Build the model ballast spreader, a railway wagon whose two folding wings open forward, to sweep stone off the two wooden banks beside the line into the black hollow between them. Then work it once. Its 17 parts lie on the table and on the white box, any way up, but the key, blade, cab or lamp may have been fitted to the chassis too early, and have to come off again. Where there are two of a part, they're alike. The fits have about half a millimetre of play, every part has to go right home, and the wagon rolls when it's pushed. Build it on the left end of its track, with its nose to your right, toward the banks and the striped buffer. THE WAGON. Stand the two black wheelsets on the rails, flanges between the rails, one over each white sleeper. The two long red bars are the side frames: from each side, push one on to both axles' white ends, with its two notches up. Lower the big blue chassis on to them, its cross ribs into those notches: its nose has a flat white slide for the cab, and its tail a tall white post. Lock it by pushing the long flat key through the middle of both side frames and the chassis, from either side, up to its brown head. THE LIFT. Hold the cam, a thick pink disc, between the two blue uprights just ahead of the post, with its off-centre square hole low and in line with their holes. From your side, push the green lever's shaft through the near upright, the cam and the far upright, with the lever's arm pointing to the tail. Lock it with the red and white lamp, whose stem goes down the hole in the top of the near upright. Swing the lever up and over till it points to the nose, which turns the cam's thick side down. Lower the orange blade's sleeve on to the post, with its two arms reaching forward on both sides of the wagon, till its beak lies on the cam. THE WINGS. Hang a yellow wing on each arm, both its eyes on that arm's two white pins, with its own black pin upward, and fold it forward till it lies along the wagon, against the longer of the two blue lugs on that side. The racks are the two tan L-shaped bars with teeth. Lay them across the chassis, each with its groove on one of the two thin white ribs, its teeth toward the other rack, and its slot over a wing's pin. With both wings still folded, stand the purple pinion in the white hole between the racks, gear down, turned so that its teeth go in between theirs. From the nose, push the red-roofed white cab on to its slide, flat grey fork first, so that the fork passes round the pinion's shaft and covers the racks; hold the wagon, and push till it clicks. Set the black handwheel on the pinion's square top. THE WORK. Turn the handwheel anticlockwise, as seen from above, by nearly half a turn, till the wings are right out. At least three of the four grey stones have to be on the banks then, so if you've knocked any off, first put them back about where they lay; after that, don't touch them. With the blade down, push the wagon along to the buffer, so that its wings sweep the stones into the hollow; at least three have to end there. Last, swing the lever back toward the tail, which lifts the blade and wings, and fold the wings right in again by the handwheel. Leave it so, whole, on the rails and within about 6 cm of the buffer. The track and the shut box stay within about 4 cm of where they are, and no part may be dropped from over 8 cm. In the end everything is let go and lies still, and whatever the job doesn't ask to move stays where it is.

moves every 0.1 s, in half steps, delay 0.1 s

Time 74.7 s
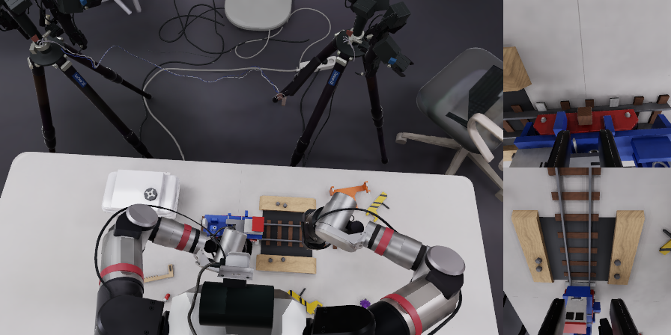C568 R535799310484599505493504400043e596721270 L480820305501597523402497519024e423730298

R386498534497498486514 L465396526485600521507
R383496526495498486510 L442430547487604519510
R381494522495500488500e378494576 L423468558485606515507
R383500522498500490500e375480566 L399482569483610513500e431442487
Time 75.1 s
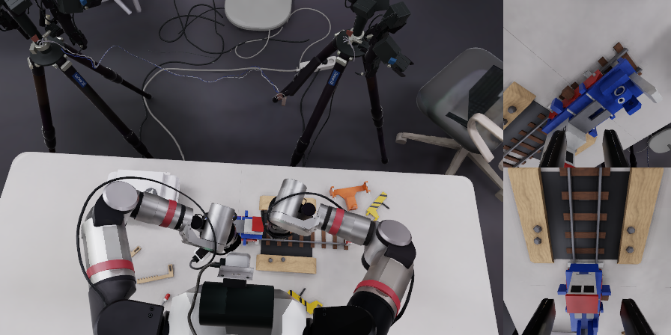C568 R511799316494600501493501400060e573729287 L472804310501599512437491578034e416709305

R385504524500498490500 L388476580482622509500e427452480
R426536512498498492500 L407514565484604505500e449492483
R468564504 L429552554486588503500e473526485
R498548500e480500501 L452550532490556500500e488530491
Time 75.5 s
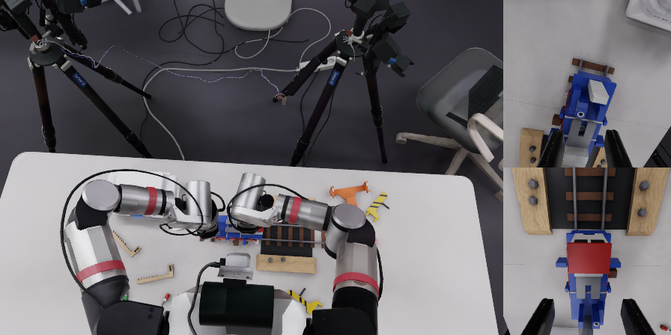C568 R492803320499600500494500400061e552728295 L459805319499600503488497599036e409704303

R498514498e494488506 L473530517496526500500e494518494
R502498506 L494508504
hold
hold
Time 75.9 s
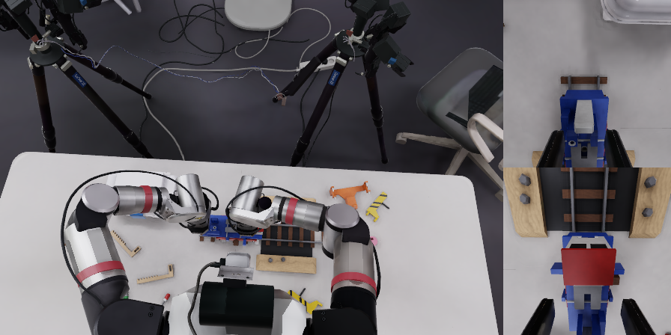C568 R492807319500600499494499400061e549728295 L454810322499600500506500600036e407707302

hold
R502522500 L502520500
R504542500 L502542500
R502552496 L498542498
R500552496 L496534498
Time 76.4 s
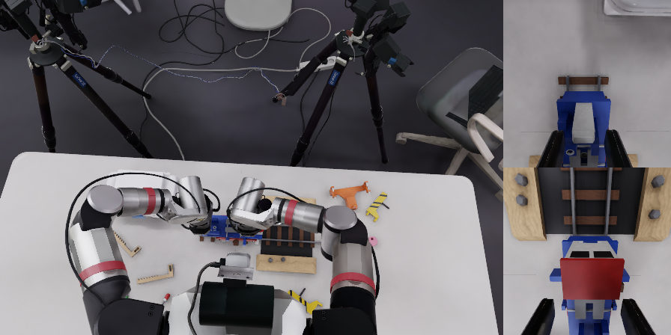C568 R492813320500600500494500400061e548730294 L455814322500600501506500600036e409710302

R498544496e482506497 L498520500e498526492
R498536496e484502499 L496512500e494520492
R498518500 L498504500
R498510498
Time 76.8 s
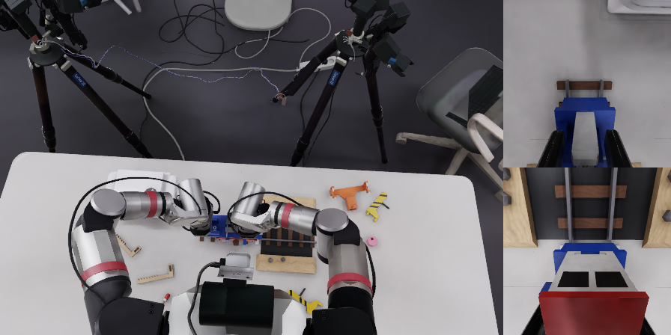C568 R492821320500600500494500400061e545732293 L455818322499600500506500600036e409714301

R498504498500500500460 L500500500500500500480
R500502498500500500460 L500500502500500500480
R498502498500498500460 L498500502500500500488
R498500500502498500460 L500500500500500500494
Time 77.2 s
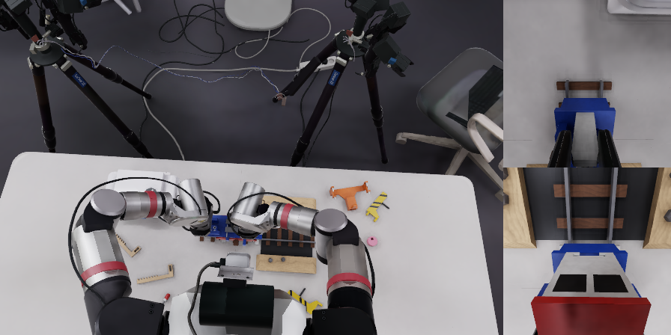C568 R492822320500600500494500400046e545732293 L455818322499600500506500600022e409715301

R498500500502500500460 L500500500500500500494
R498502498500500500460 L500500500500500500494
L500500500500500500504
hold
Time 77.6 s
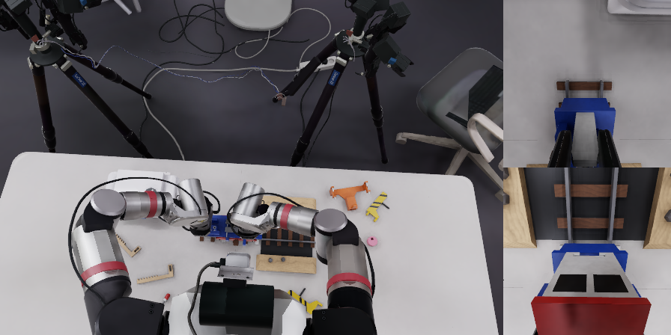C568 R492822320500600500494500400046e545732293 L455818322499600500506500600022e409715301

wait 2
R506500500
R514500499
R524500499
R532502498
R536502498 L494500500
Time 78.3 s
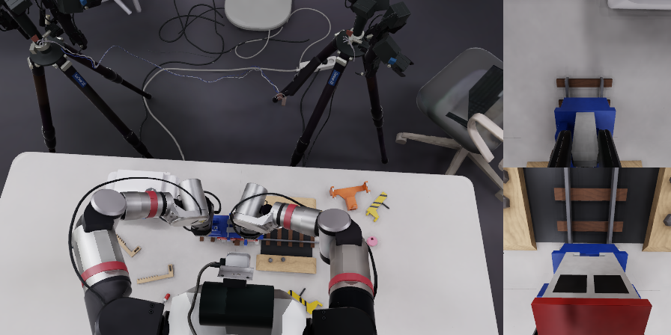C568 R494821319499600500494500400046e548732293 L456818322500600500506500600022e409715301

R536500498 L492500502
R534500496 L496500502
R534502498
R532502498
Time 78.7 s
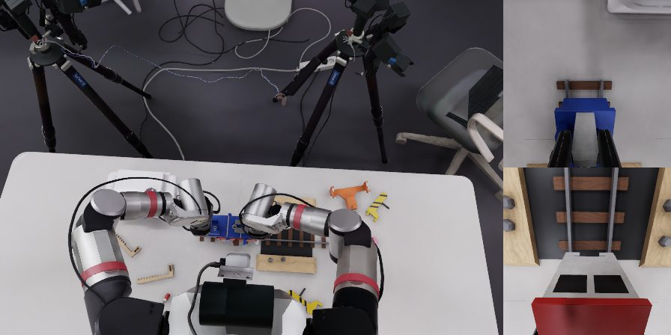C568 R501822319500600500494500400046e554731292 L455818322500600500506500600022e409715301

R532500496
R534500496
R532502496
R518502497
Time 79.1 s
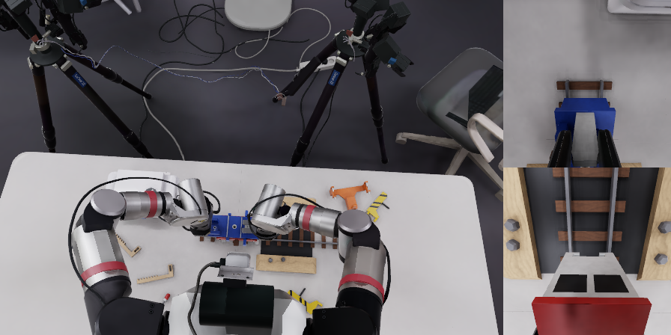C568 R508822319500600500494500400046e559731292 L455818322500600500506500600022e409715301

R506500498
hold
hold
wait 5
R502482500 L500500500500500500515
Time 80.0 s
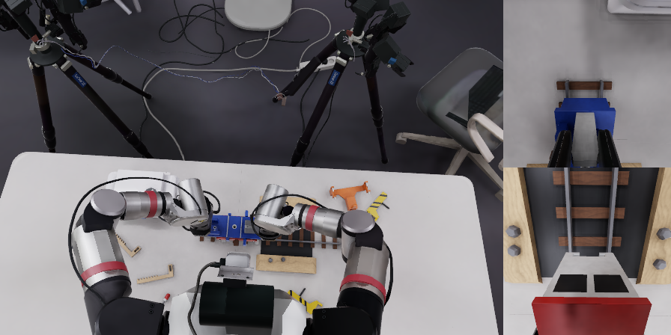C568 R509822318500600500494500400046e561730291 L455818322500600500506500600022e409715301

R502462500 L500500500500500500515
R534468490502508500490 L502488498500500500510
R565486477502516502490 L502476498
R598500463500528500490 L500460500
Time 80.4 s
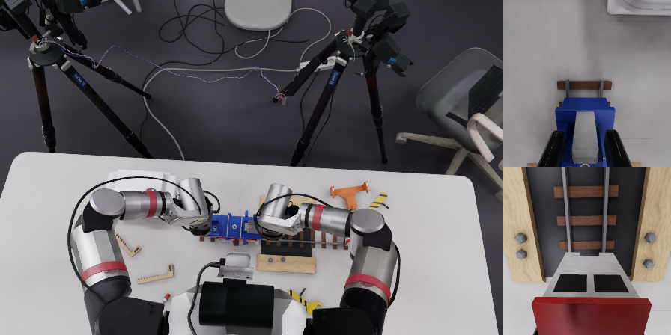C568 R514817316500600500490500400046e567727290 L455817322499600500506500600035e408713301

R608500457500538500490 L500448500
R612498454500546500490 L467456486
R610498454500550502490 L434470469502500496500
R610498454500550502490 L404474453502500494500e399466443
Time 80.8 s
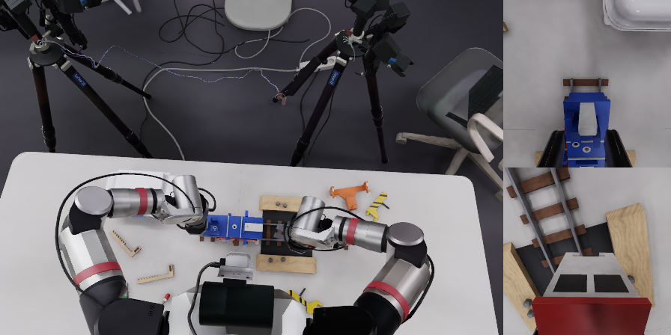C568 R537817307501600500461500408046e587723280 L451808321500600501506499600035e401707299

R612500452500552500490 L391470443502500494500
R607502447502552500490 L389466443504498492500
R605504441502550500490 L389466445506498492500
R576520422500544500490 L387466444504498492500
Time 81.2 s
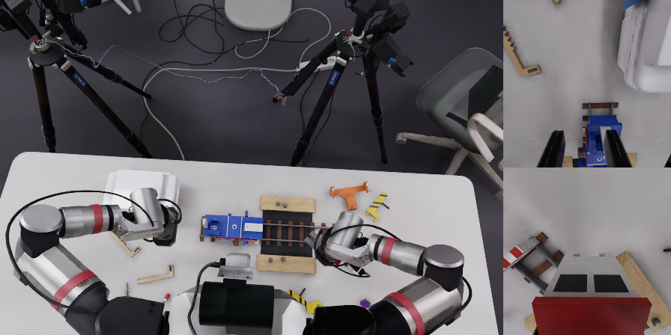C568 R561817296501600500429501429046e601716266 L428801311506600504506495600035e382697284

R549534407500538500490e529498430 L389464441504498492500
R521558431500526502490e508532452 L424460458502498496500
R506574468500516502490 L461456472500498498500
R496546496500508502490 L491472488
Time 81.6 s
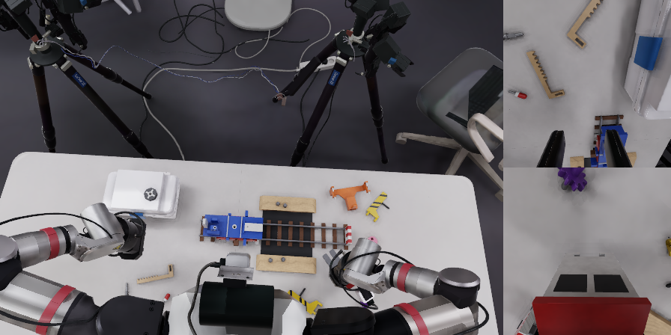C568 R570827281501600500414501448046e606716255 L409793301510599506506493600035e371684267

R498514498 L498490498
hold
R498500504
R498500504
R498500504
R498500504
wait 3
R498510500
R500520500
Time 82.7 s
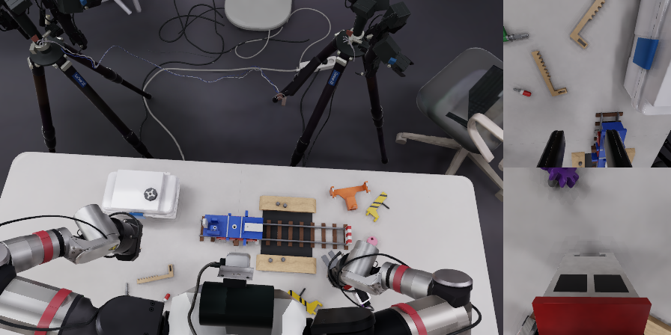C568 R570831281500600500413500450046e605721254 L409791300510599507505493600035e371682264

R500522498
R502524494
R500520494
R500516494
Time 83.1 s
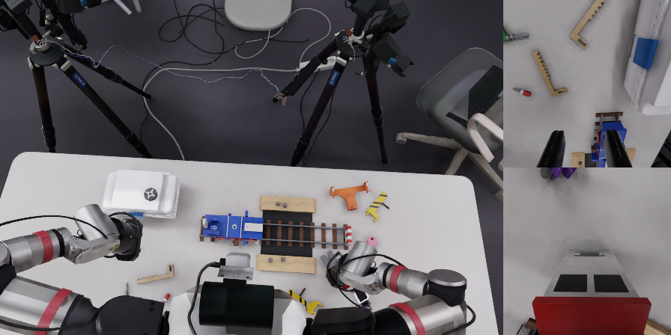C568 R570835281500600500413500451046e604723255 L409791300510599507505493600035e371682264

R500508496
R502504496
R502502496
R502502496
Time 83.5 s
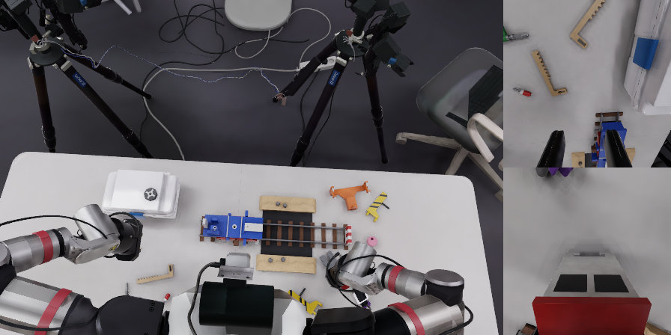C568 R570836281500600500413500451046e603725255 L409791300510599507505493600035e371682264

R500502496
R500502496
hold
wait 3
R500500500500498500517
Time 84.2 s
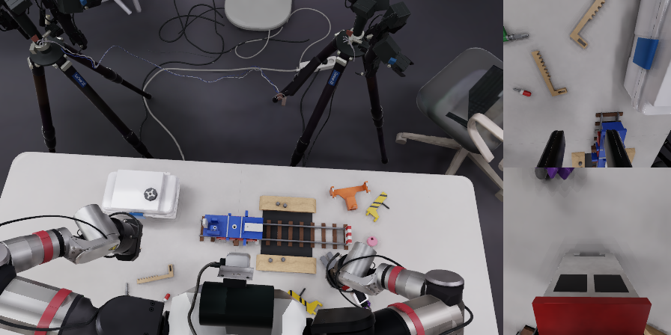C568 R570836280500600500413500450046e603725255 L409791300510599507505493600036e371682264

R500500500500498500517
R500500500500500500515
hold
hold
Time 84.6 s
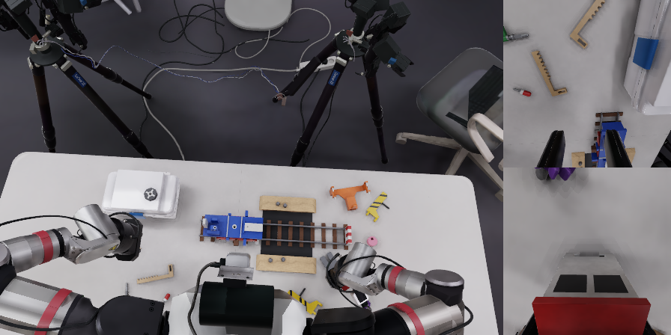C568 R570837280500600500413500450062e603724255 L409791300510599507505493600036e371682264

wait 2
R500486500
R500474500
R502460502
R500450504
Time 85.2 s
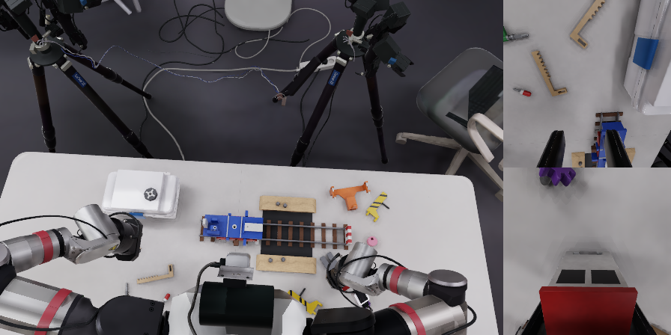C568 R570833280500600499414500450062e604722254 L409791300510599507505493600036e371682264

R500444504
R500442504
R521450529504520498500
R543458552508542496500
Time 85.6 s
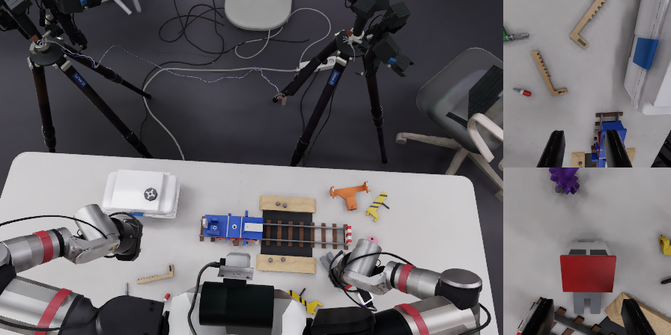C568 R570822281500600500412500452062e607714254 L409791300510599507505493600036e371682264

R560464573514570491493
R564468583515590489494
R574492574520594493490
R583516560524596495493
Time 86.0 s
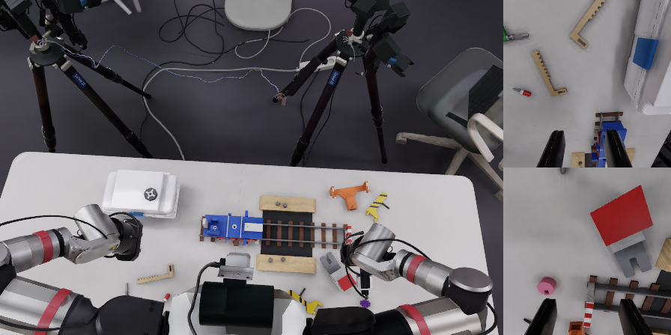C568 R583816295508599508401508507055e608711254 L409791300510599507505493600036e371682264

R584542548524594497500e491552482
R579556554526590499500e481570487
R552572535518560501500
R527578521510530502500
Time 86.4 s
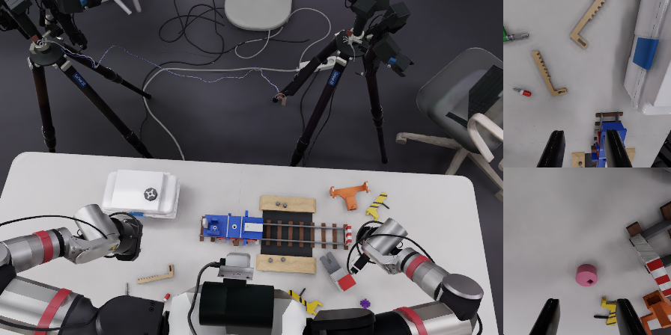C568 R599825307518597517426502567051e606720252 L409791300510599507505493600036e371682264

R508548506502514502500
R502512502
R500498504
hold
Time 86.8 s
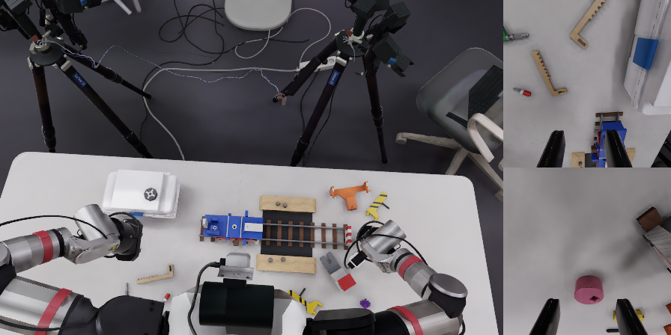C568 R602833308519597517433500574051e602728253 L409791300510599507505493600036e371682264

hold
R500502502500508500500
R500506502500518500500
R504518506502512500500
R506530508
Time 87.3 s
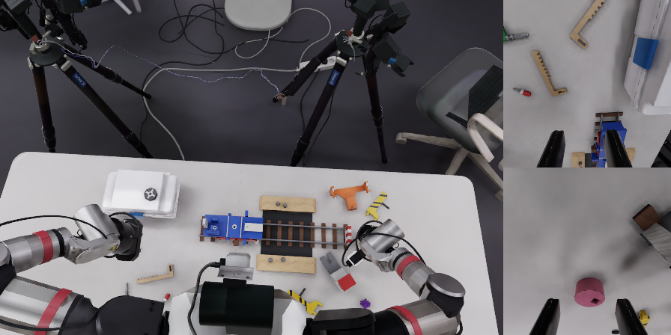C568 R602835308520597516438500579051e601729254 L409791300510599507505493600036e371682264

R506528506
R504522504
R504514504
R500508502
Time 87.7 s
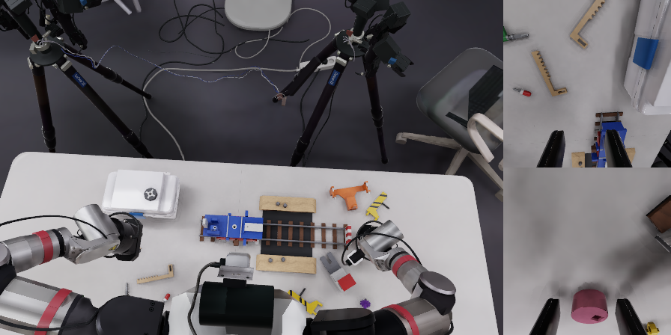C568 R603840309520597516439500579051e598733255 L409791300510599507505493600036e371682264

R500504502500500500460
R500502500500500500460
R500500500500500500464
R498500500500500500467
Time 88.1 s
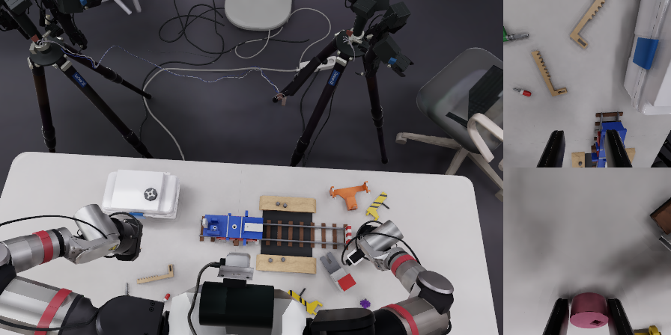C568 R603840310520597516439500579034e597734255 L409791300510599507505493600036e371682264

R500500500500500500467
R500500500500500500467
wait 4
R500490500 L534508498495468486500
R500478500 L568516499491434472500
R502464500 L578522496480418465500
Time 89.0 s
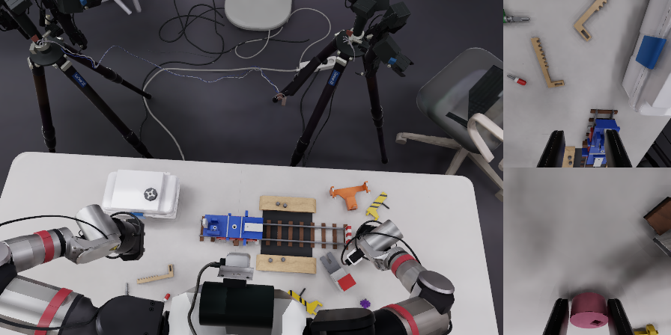C568 R603839310520597516439500579034e598732255 L413792301516598507487495599036e371683265

R502456500 L574520496472410461500
R480440499500496502490 L564518499466408462500
R458428496498492506490 L560516497462410462500
R436416497497486512490 L556516497454412464506
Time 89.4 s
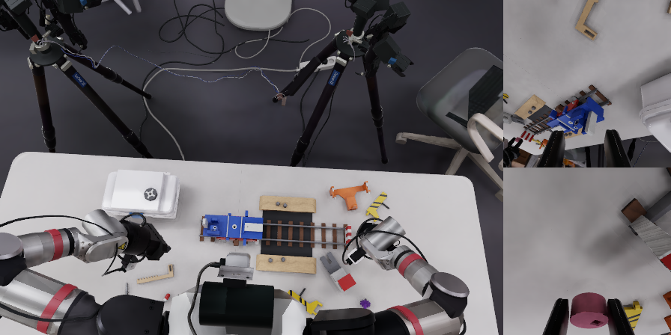C568 R600829309519597516437499578034e603725254 L429795300540591506431526567036e372689269

R424408496495482514490 L554516495448416463506e498548502
R404424501495476516490 L552516499444418463506e498558494
R390440507495474518490 L552516497440420463500
R380462510497472520490 L554516497432426463500
